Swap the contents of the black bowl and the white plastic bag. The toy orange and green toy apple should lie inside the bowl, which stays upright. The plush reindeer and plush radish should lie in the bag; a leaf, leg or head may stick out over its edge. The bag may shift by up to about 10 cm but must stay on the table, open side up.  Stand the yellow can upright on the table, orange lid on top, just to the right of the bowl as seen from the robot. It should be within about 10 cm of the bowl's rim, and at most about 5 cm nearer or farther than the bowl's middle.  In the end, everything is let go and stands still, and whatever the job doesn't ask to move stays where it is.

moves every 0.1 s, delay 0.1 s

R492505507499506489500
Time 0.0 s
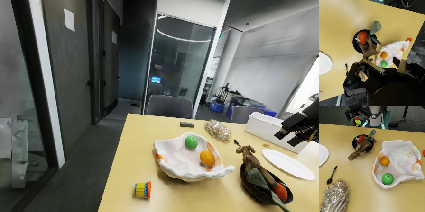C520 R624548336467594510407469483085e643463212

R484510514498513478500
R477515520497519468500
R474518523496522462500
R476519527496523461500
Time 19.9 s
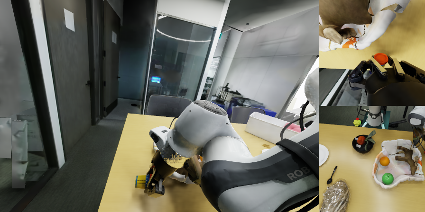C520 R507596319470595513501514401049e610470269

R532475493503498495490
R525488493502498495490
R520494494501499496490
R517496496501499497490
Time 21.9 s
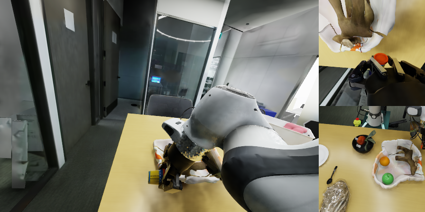C520 R516588317475595516504518402049e616463256

R497499502
R498499502
hold
hold
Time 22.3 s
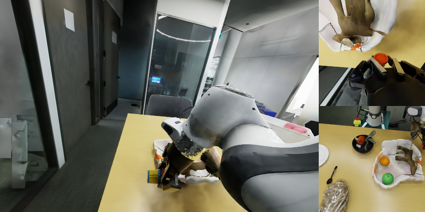C520 R516588317474595516503517402049e616464257

hold
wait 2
R512494504496504498490
R524487508493509496490
R545475516487516493490
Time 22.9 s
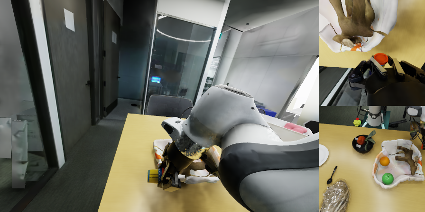C520 R516588318474595515503517401049e616464257

R561463521483520491490
R573453524480524489490
R580447524479527488490
R582448522478528488490
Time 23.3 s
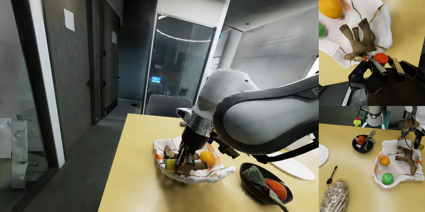C520 R534580326486599502481499402049e619462252

R582450520477529488490
R582456517475531488490
R581461516474532489490
R582468515473533488490
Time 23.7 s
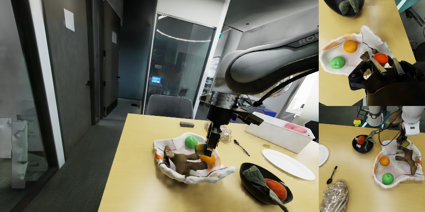C520 R561566334498598482452483414049e623461251

R581474515472534488490
R582483514471534487490
R583490514471534486490
R583498512471534486490
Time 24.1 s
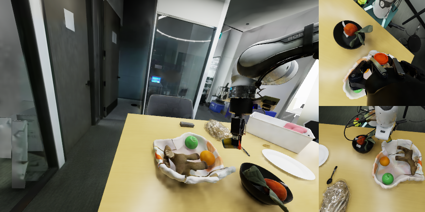C520 R589558338499590457424471441049e628463259

R583503510471534486490
R582509507471534486490
R582514505471533486490
R582517503471532486490
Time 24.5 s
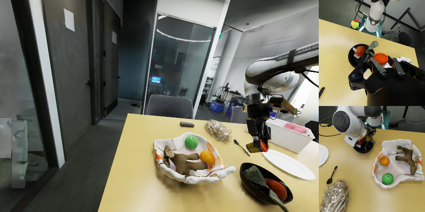C520 R617559340492576435406472480049e635469274

R583520503472532486490
R581522503473530487490
R579524504474529488490
R565531505477525489490
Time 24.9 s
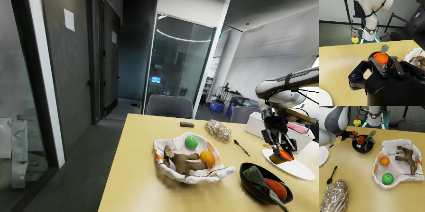C520 R644567339477559422403485517049e645479287

R552538506480521491490
R529546507487513494490
R511551508492507497490
R498546508495503499490
